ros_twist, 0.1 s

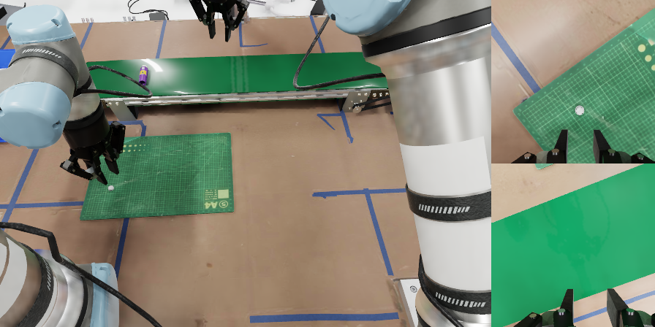R 666 43 162, 6 2 -100, 33 94 4, 33. L 335 271 64, 0 0 -100, 82 -57 0, 26. Camera -131 18 631, 65 -2 -76, -5 -100 -1

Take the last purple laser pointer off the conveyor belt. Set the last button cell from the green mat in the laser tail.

right_twist: {linear: {x: -0.011, y: 0.280, z: -0.017}, angular: {x: -0.05, y: 0.00, z: 0.56}}
right_gripper: {position: 0.032}
left_twist: {linear: {x: 0.000, y: 0.000, z: 0.000}, angular: {x: 0.00, y: 0.00, z: 0.00}}
left_gripper: {position: 0.026}
